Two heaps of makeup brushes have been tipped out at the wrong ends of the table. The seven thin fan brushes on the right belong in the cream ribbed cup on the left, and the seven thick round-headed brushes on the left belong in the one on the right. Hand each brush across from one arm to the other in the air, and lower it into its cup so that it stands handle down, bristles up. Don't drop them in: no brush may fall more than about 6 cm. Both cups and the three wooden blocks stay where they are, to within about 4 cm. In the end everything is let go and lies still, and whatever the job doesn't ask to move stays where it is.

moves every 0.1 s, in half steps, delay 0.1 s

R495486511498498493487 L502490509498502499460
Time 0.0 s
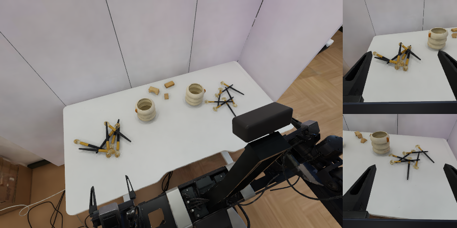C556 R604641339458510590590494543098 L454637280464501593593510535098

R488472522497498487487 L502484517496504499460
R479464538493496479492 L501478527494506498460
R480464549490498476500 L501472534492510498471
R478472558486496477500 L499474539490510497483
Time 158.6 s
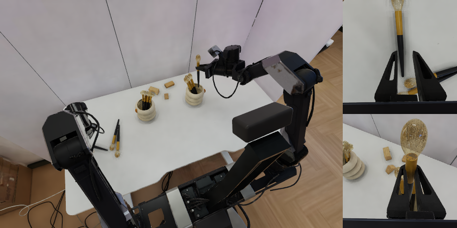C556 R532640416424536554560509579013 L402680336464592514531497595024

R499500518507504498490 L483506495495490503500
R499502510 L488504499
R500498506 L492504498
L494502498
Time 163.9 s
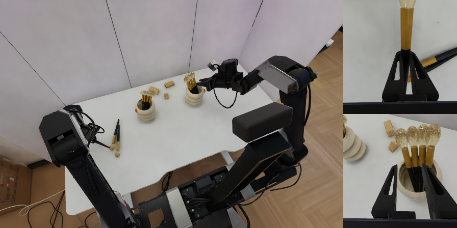C556 R534658405424548545560524576036 L413684338495598518545486588012

R458498441481494507500 L570478511519532491490
R456496442481494507500 L570478509517532490490
R455492444481496509500 L570478509517532490490
R454494442483496510500 L570478509519532491490
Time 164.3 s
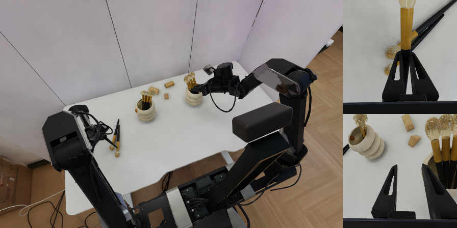C556 R526658395421549537557538573036 L426680340507595531562471573012

R454496442483494510500 L570478509519532491490
R453496444481494509500 L572478512519534491490
R453494445481496509500 L572480512517534490490
R451494445481496509500 L570480509517532492490
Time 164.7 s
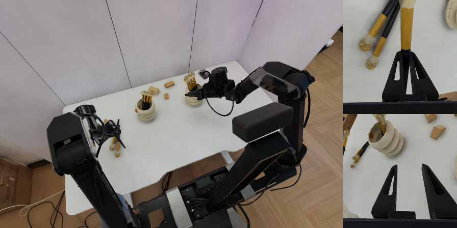C556 R518658385417548528553551568036 L439676343522589540575458552012

R451494445480496511500 L570478509519532491490
R450494449480496511500 L570478509519534491490
R448498448481494509500 L570480509517534490490
R446498448481494509500 L572480510517532490490
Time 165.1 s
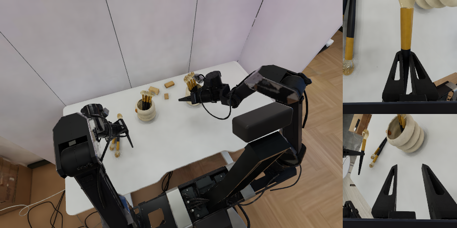C556 R510657375413546520548564560036 L453671344537582544581448528012

R447496450480494511500 L570478511519532491490
R445496450480494511500 L570478509519534491490
R445498452481496509500 L570478509519534491490
R446498454481496509500 L568480509517532492490
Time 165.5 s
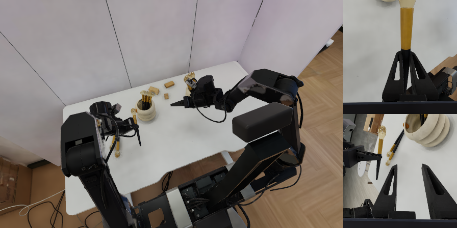C556 R500656366410541512541576551036 L466667347552573544581441502012

R465498470488496507500 L544488506510520494490
R470498475490496506500 L536490506508516494490
R469498477488498505500 L536490506510518494490
R468498474490496506500 L538490506509518496490
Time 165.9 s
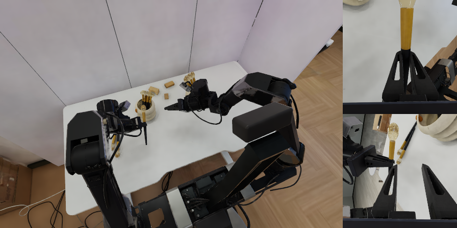C556 R494656362408538507538582544036 L474664347561567542578438487012

R473498476492496506500 L534492505507514496490
R483498485495498505500 L520496503505508497490
R485500486 L515498504505508497490
R485500487495498503500 L516498502505508497490
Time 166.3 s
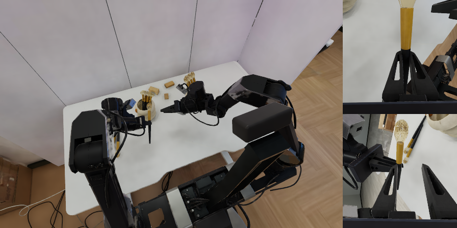C556 R491656359407536504535584541036 L478663348565565540575438479013

R483498485495498503500 L518498503505508497490
R485500487495498503500 L518496503505508497490
R485498487495498503500 L518496503502508499490
R485498487495498503500 L518496503502508499490
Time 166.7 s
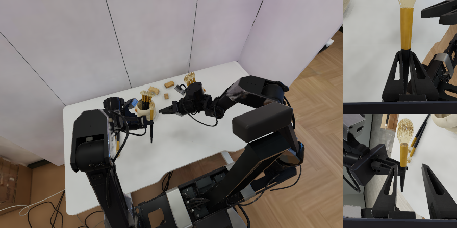C556 R489655358406535503533586538036 L481662348567563539573437474013

R489498489 L514498502502506499490
R492500492 L508502500
R495500495 L504502501
R495500495
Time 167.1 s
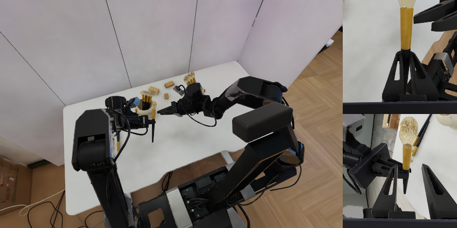C556 R487655357406534502532587538036 L482661349569562538573437471013

R495498495
R495498495
R497500495
hold
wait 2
